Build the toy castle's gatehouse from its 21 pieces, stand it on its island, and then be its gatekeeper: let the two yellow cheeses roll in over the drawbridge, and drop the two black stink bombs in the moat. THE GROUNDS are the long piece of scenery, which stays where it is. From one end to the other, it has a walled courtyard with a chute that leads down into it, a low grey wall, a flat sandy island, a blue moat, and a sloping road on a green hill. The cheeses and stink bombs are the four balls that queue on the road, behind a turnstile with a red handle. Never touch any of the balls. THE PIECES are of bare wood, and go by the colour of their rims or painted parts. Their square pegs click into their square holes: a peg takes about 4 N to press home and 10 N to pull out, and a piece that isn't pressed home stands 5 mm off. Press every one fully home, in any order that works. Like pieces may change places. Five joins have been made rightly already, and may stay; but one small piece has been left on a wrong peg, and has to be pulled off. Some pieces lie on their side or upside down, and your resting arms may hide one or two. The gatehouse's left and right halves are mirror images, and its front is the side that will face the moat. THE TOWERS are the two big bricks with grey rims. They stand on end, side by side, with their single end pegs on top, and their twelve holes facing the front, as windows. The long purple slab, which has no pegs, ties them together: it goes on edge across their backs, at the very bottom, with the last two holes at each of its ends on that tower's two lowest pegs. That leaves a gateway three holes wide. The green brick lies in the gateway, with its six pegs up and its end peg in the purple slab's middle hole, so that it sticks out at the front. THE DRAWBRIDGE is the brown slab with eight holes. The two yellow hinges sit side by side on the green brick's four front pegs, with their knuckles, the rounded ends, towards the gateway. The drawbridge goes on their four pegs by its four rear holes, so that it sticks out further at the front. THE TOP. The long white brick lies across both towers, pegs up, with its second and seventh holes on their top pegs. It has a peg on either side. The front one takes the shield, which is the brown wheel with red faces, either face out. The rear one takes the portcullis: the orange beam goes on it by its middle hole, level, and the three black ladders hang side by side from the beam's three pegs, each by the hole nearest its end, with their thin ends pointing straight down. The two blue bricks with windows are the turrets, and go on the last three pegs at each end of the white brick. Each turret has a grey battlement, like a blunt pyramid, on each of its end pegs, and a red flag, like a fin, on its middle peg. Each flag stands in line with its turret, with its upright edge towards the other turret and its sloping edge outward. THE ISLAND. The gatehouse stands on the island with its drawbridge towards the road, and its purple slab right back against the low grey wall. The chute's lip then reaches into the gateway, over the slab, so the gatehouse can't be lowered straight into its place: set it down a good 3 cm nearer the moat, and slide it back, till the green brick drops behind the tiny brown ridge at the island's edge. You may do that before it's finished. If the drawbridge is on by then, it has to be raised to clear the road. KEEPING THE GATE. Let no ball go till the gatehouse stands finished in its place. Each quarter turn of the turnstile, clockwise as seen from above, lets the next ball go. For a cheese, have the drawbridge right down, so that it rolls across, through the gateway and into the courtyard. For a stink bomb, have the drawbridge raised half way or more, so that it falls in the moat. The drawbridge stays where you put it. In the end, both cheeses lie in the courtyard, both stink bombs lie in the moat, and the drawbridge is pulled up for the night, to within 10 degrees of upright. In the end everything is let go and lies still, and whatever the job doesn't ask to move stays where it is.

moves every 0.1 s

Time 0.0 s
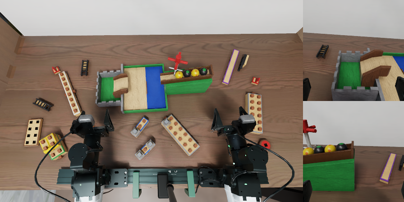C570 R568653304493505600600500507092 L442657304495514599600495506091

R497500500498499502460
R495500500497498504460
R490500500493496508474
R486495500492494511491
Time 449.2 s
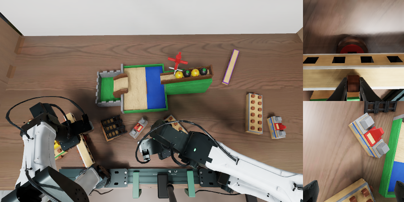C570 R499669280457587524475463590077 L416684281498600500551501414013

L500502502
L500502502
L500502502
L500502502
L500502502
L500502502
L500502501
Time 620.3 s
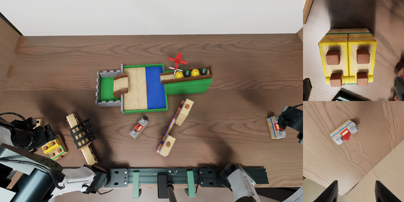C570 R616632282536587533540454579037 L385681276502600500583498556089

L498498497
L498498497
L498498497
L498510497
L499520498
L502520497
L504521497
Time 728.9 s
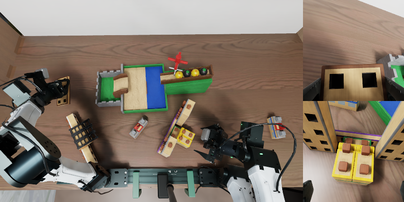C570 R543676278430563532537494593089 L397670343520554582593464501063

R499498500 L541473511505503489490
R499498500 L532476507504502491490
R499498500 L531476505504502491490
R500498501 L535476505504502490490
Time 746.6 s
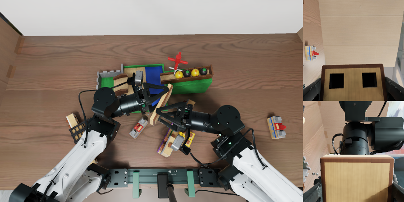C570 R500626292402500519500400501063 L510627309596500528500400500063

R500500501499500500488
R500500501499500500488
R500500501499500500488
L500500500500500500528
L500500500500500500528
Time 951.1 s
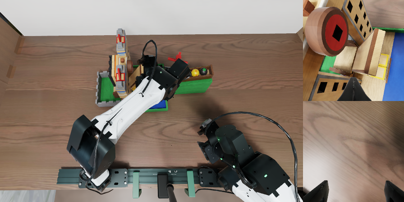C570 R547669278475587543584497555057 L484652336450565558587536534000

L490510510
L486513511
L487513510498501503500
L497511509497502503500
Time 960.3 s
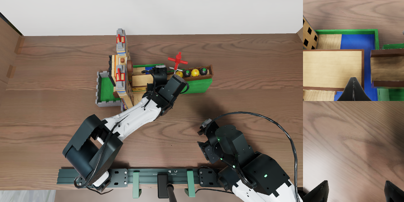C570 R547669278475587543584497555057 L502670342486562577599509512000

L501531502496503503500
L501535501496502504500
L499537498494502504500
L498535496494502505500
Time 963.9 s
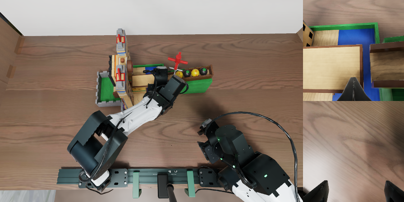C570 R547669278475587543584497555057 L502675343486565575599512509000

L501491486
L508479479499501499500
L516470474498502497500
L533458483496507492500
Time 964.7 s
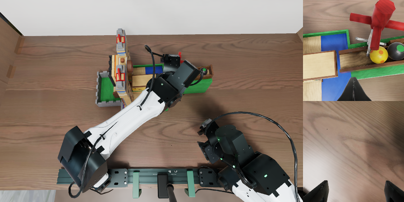C570 R547669278475587543584497555057 L515648337506572569600499492000

L540484509491517489500
L527506509491512495500
L518521508492508499500
L512524506494505501500
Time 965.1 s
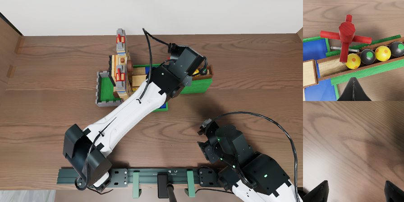C570 R547669278475587543584497555057 L523644339519575564598490482000

L510521507496504501500
L508517508497503501500
L507514507
L506512506
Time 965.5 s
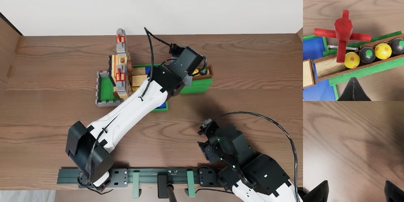C570 R547669278475587543584497555057 L523646340521576562597490480000

L506511505
L506512505
L506512505
L505512505
L505512505
L505512505
L505512505
L505512505
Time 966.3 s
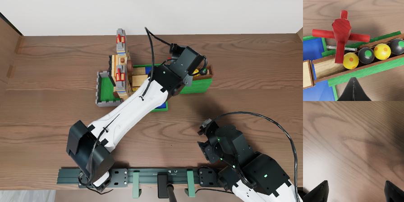C570 R547669278475587543584497555057 L524647340521576561597490479000

L504510504
L503506503
L502501502
L501499501
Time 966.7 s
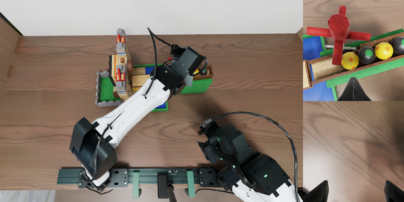C570 R547669278475587543584497555057 L525649341520577560597491479000

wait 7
L501503504
L502507507
L503513511
L503517512
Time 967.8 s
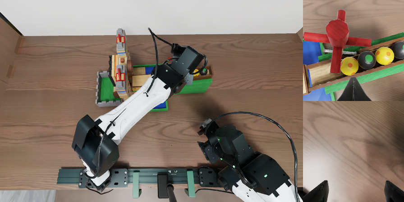C570 R547669278475587543584497555057 L526651344521576561597490479000

L502515510
L502512507
L497509505
L491509504
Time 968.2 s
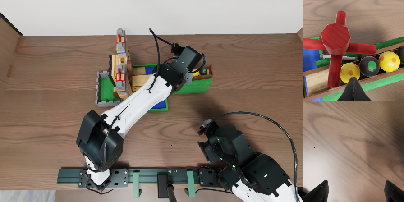C570 R547669278475587543584497555057 L526654347521576562597489479000

L484509503
L478512499498500502500
L477509499498501502500
L473504501
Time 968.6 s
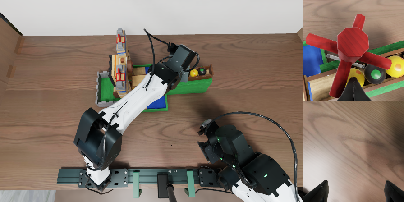C570 R547669278475587543584497555057 L523657350523576561597489478000

L473500507
L475499510
L480499512
L486498514
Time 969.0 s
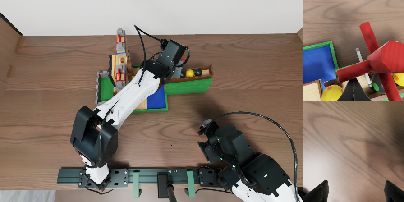C570 R547669278475587543584497555057 L516657354522577560597489479000

L491498511
L495499511
L496500511
L497500509
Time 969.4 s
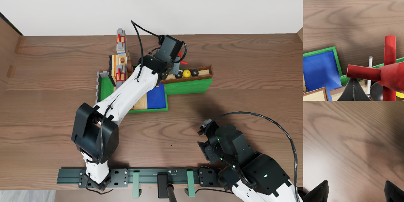C570 R547669278475587543584497555057 L515656358522576561597489479000

L497500505
L498500501
hold
hold
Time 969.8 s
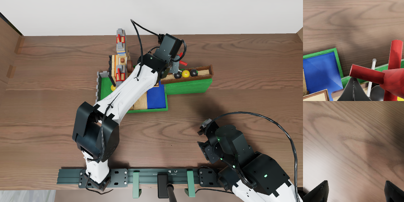C570 R547669278475587543584497555057 L515656359522576561597490479000

L498501497
L498502494
L498504491
L498505489
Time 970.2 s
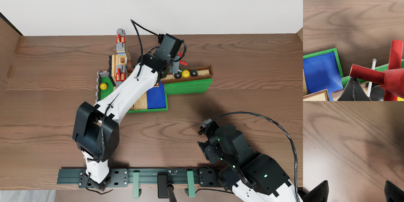C570 R547669278475587543584497555057 L515657359522576561597490479000

L497506486
L497504484
L497499487
L498494489
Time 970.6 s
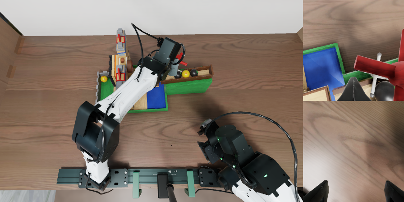C570 R547669278475587543584497555057 L514660357520578560597491479000

L499492491
L499493491
L499494491
L499494491
L499494491
L499494491
L499494491
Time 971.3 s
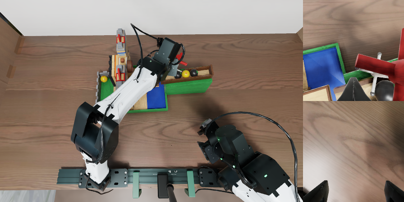C570 R547669278475587543584497555057 L513659357520577560597491479000

L500494492
L501497494
L502500496
L501503497
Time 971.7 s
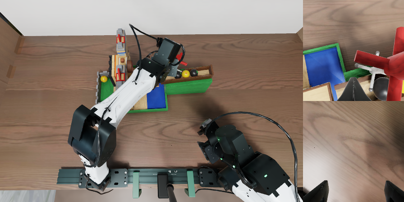C570 R547669278475587543584497555057 L513657356521576561597491479000

L501502498
L501502497
L502502497
L502502498
L501502498
L502502498
L502502498
L501502498
L501502498
L502502498
L502502498
L502502498
L502502498
L502502498
L501502498
L500502498
L500502499
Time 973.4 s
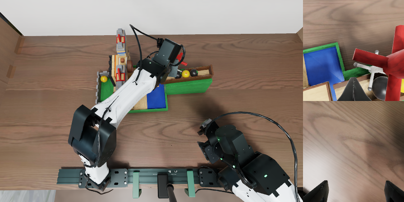C570 R547669278475587543584497555057 L513658355521577561597490479000

hold
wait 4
R507500504501500498500 L498494494
R513500507502501496500 L496487489
R518500509503501494500 L491481479499501503500
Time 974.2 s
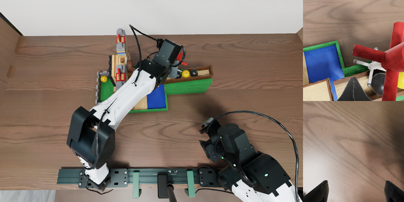C570 R550669280478587545585495552057 L513656353520577560597491479000

R520500509503499493500 L487477472498503507500
R514500506502498494500 L487484472500507512500
R505500502501496496500 L490492475503511517500
R500500500500496499500 L491502479504513522500
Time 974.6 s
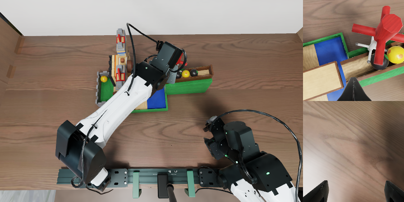C570 R554669282483587547585489552057 L510650344516578560596500473000

L492508482505515524500
L493509486506515525500
L493508489508515525500
L495506492509515524500
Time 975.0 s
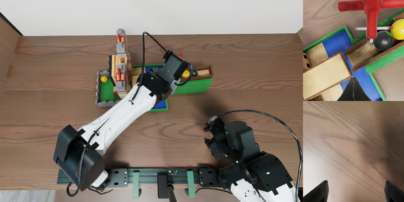C570 R555669282482587547584489553057 L510654338508578563589523460000

L494506492509515525500
L494507493509515525500
L495507493509514526500
L495509494509514526500
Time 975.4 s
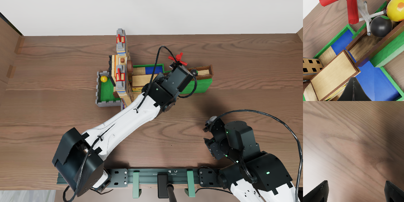C570 R554669282482587546584489553057 L510657335501572569575545451000

L495509495509514526500
L493511495509513527500
L493511495509512527500
L493514494508512528500
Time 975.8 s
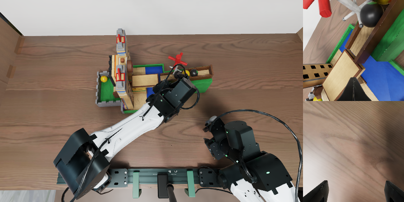C570 R554669282482587546584489553057 L510661333496564576556565448000

L492516495508511528500
L490521496508510529500
L489526496507510530500
L485537497505508530500
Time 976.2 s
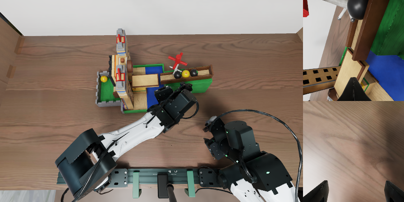C570 R554669282482587546584490553057 L509665331492553584536581453000

L483544499503506529500
L482542499501504526500
L484536501499503520500
L486530504499501514500
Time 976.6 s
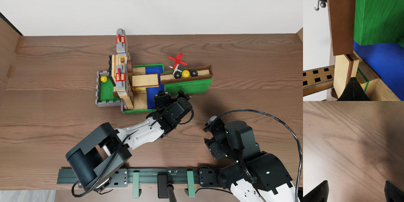C570 R554669282482587546584490553057 L506675331487547587519588456000

L488528505498500511500
L487527504497500510500
L487524504497500508500
L487521507497499507500
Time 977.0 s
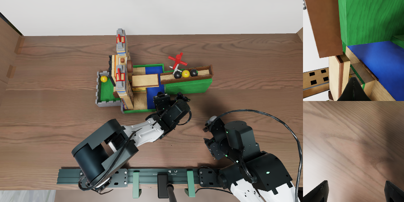C570 R554669282482587546584490553057 L505679332486546588515589456000

L489520508497499507500
L490519509497499506500
L491517510497500505500
L492516509497500505500
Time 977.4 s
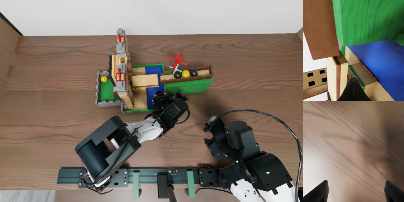C570 R554669282482587546584490553057 L504681334485545588514589457000

L493515506496500505500
L495515504496500505500
L495513504496500504500
L495513504497500504500
L496513504497500503500
L496513504497500503500
L495513504497500503500
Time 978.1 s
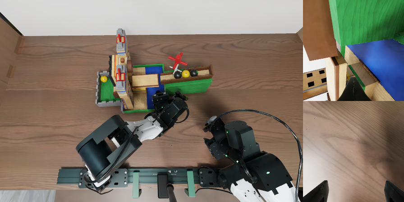C570 R554669282482587546584489553057 L503681335484545588513589457000

L496512504497500503500
L495513504496500504500
L495513504496500504500
L494515508496500503500
L493517512497500503500
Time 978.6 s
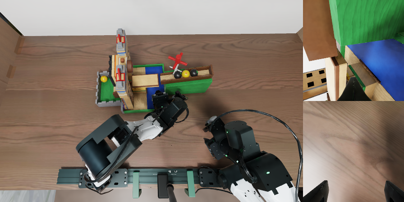C570 R554669282482587546584489553057 L503682335484545588513589457000

L493520518497500504500
L493521520496500504500
L495519520496501504500
L498513520
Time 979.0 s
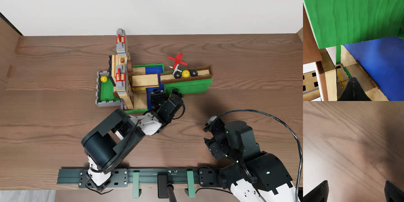C570 R554669282482587546584489553057 L500686339482546587512589455000

L501504519499501501500
L501499517
L501495514502500499500
L500494511504499498500
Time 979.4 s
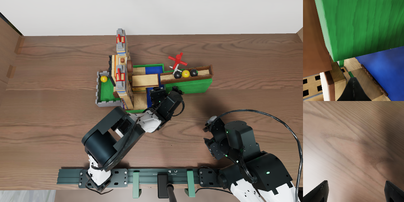C570 R554669282482587546584489553057 L501685342483545588513589457000

L499494509506498497500
L497494506507497497500
L494494504507496498500
L493495503507496499500
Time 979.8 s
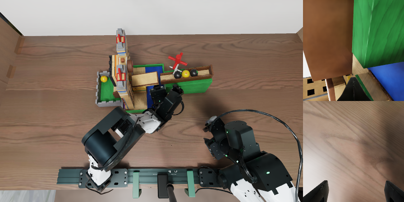C570 R554669282482587546584489553057 L501681344485538591520591465000

L492493503507495499500
L491493502507494499500
L489488501505495500500
L487483501503496501500
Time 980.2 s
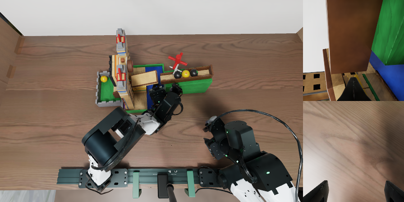C570 R554669282482587546584489553057 L500678344483533593524593471000

L484477501502497502500
L483471501502498501500
L480470502
L477471503
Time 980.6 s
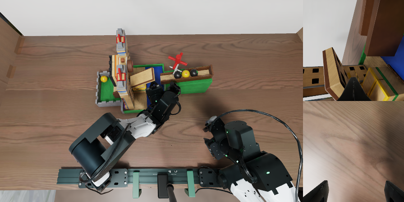C570 R554669282482587546584489553057 L497671342483531593525593473000

L475474504
L474477504
L477481504
L480486504
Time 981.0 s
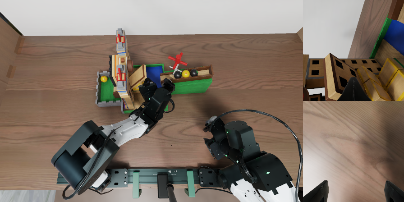C570 R554669282482587546584489553057 L491663342483531594526593474000

L486492503
L489497503499499503500
L492500503499499503500
L492501503498499503500
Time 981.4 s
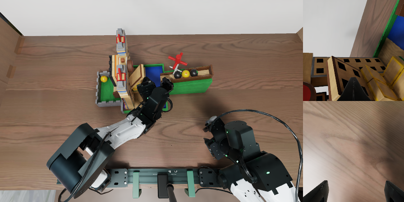C570 R554669282482587546584489553057 L490662342483530594525593475000

L494502502498499502500
L497504502
L499505501
L502506500
L503508500
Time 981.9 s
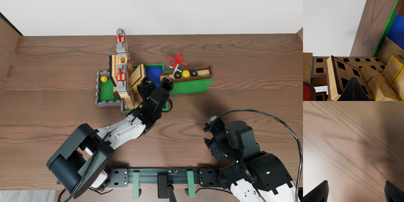C570 R554669282482587546584489553057 L490662342483530594525593474000

L502508500
L502509501
L501509502
L501509502
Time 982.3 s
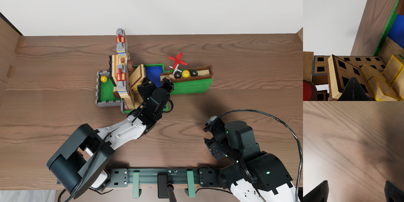C570 R554669282482587546584489553057 L490662341482530594525594475000

L502509502
L502509502
L502509502
L502509503
L502509503
L502507502
L502504502
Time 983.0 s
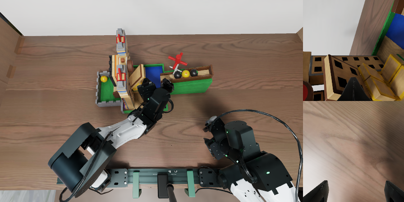C570 R554669282482587546584489553057 L490663341481531593524594474000

L502504502
L502504502
L503502495
L505499487
L507493475
L507486466
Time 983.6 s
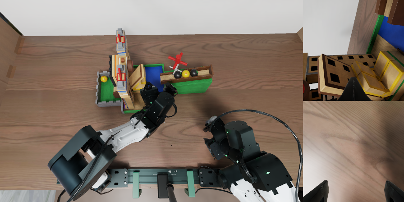C570 R554669282482587546584489553057 L493664336482533593521593471000

L503484472502499497500
R499493505500503499460 L503490474499504493500
R499486510500506499460 L504498472495510492500
R497477519500510499465 L509504471493515490500
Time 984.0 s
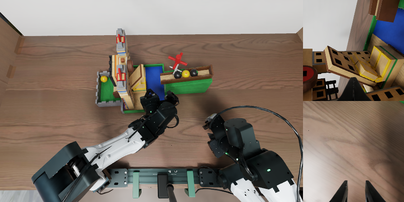C570 R554666284483587546585489551011 L494661326489535593523592468000

R497472524499514499482 L514506475491518488500
R498478520500513499500 L512509482492515491500
R496480522501514499500 L513510483492515492500
R494479524501515499500 L513510482492515493500
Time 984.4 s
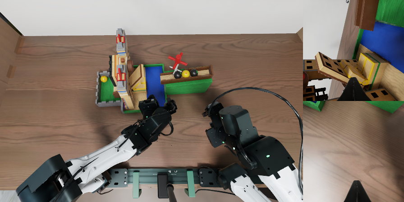C570 R552657291489588547590489542000 L497662321505542591526587458000

R492474530502516499500 L513510480492516493500
R496482521501513499500 L510507485494512494500
R495485522502513499500 L510508484493513495500
R491483526503514499500 L510510482493514495500
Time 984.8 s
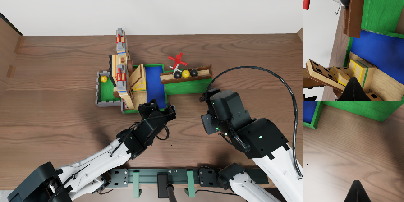C570 R548651300495588547595488530000 L499663316517546587526583451000

R487480533504516499500 L511510479492516494500
R492486523504513499500 L509508484494512495500
R491488523504513499500 L509507484494513495500
R487488527505514499500 L509508481494514495500
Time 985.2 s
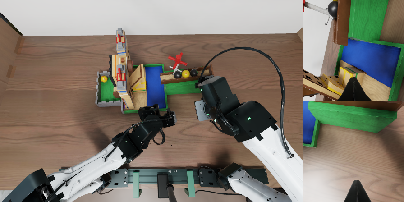C570 R544647309502587550597487519000 L502665312530549582524579444000

R481487534506515499500 L509509478493516494500
R488491524505512499500 L507507483495513496500
R487492524506513500500 L508507482495513496500
R484492528507514500500 L507507481495514496500
